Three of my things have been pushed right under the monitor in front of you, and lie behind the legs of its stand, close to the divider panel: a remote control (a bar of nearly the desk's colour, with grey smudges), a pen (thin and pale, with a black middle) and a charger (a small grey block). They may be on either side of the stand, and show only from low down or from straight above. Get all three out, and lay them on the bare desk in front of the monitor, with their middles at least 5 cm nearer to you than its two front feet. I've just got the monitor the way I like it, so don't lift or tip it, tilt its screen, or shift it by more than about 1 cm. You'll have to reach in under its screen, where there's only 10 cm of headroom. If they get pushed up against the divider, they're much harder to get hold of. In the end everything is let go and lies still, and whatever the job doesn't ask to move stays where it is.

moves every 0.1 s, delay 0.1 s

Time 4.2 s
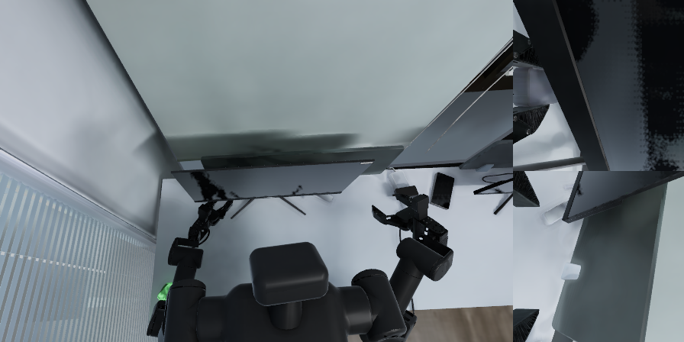C565 R618760340466560573591501541108e592750229 L464805361549528582586500449044e430751230

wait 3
L495496491
L490492482
L481489466
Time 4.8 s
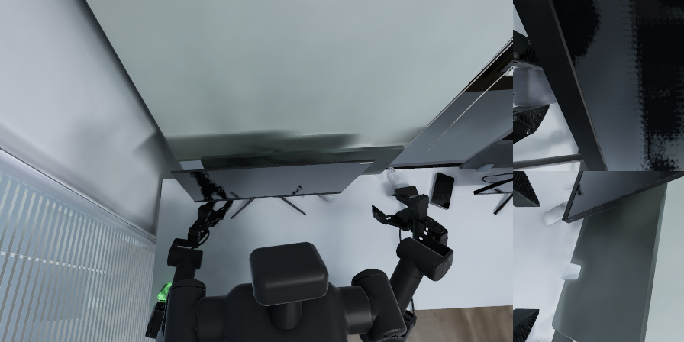C565 R618760340466560573591501541108e592750229 L463802358550527582586501448044e429750227

L477485455
L493490446
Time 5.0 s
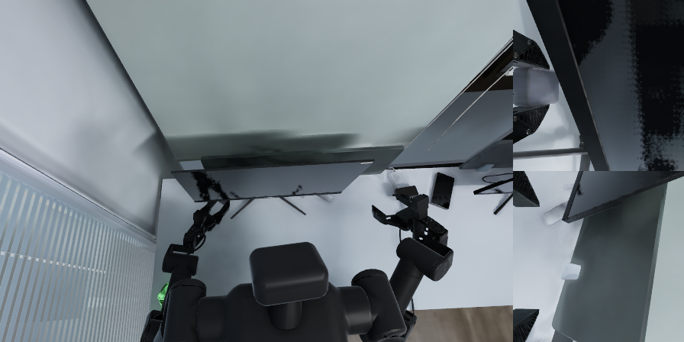C565 R618760340466560573591501541108e592750229 L458799349549527583586500449044e426747219

L511494441
L528500440
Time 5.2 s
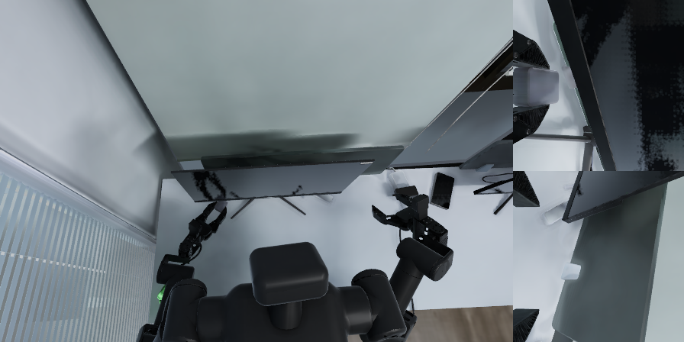C565 R618760340466560573591501541108e592750229 L461797338549527583586501449044e425743209

L534503444
L538505447
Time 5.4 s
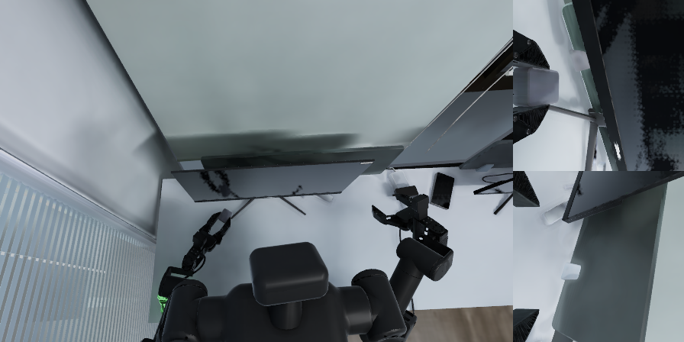C565 R618760340466560573591501541108e592750229 L467797327549527583586502449044e427739201

L536507448e520485467
L525515463e517493481
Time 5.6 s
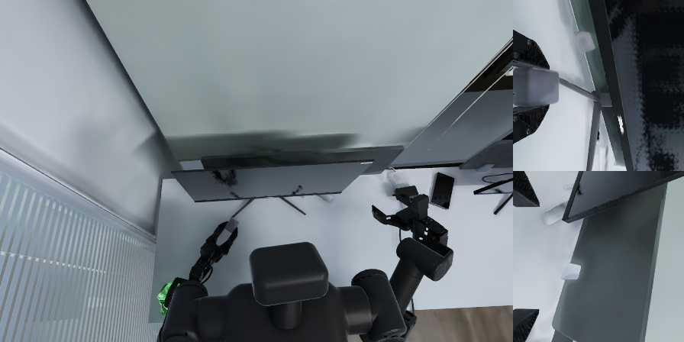C565 R618760340466560573591501541108e592750229 L474798317549527583586502448044e430736195

L515522477
L505523491
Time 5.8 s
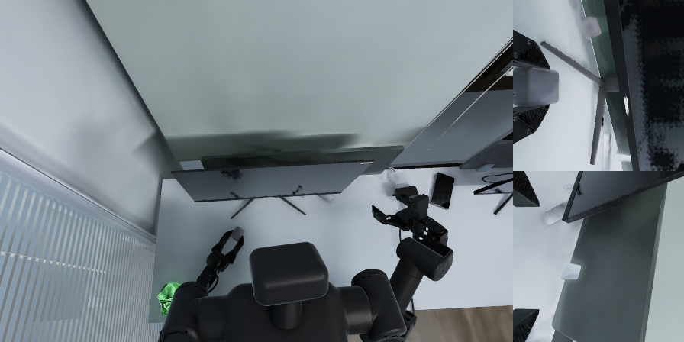C565 R618760340466560573591501541108e592750229 L478802312549528582586501448044e433736193

L502521498
L500511502500500500530
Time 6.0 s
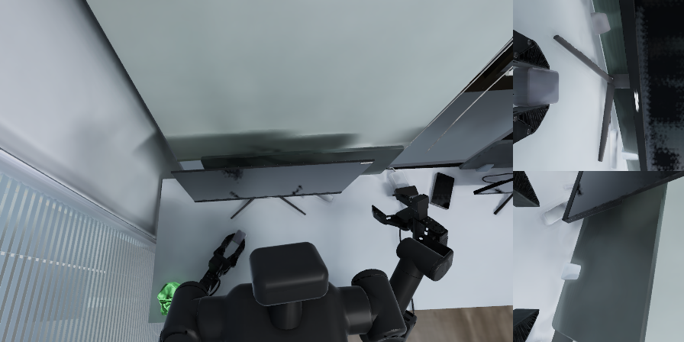C565 R618760340466560573591501541108e592750229 L478806311549528583586500449044e434737194

L501504501500500500530
L501501500500500500526
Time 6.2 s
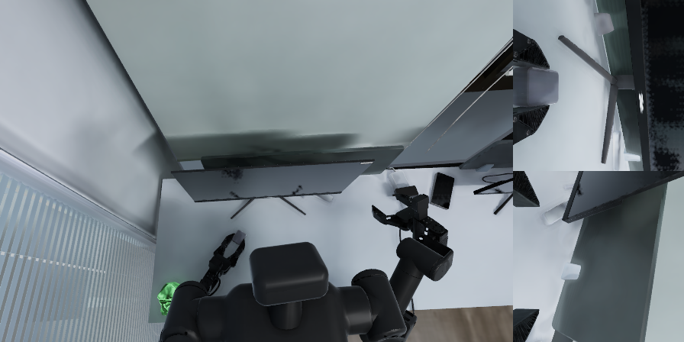C565 R618760340466560573591501541108e592750229 L478807312549528583586500449061e435738195

L501501499500500500512e496500502
L500501500e495499502
